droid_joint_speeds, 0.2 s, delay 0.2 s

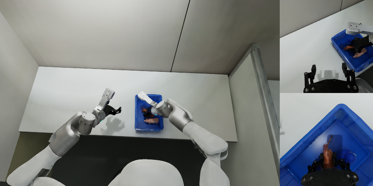R joints 81 10 -108 -53 83 38 12, 569 22 54, 28 38 -88, 81 -58 1, 22. L joints -53 65 48 -115 -100 52 30, 503 209 261, 66 -30 -69, -41 -91 0, 70. Camera 77 38 1297, 45 3 -89, 8 -100 1

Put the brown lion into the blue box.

[0.00, 0.00, 0.00, 0.00, 0.00, 0.00, 0.00, 0.48, 0.00, 0.00, 0.00, 0.00, 0.00, 0.00, 0.00, 0.00]
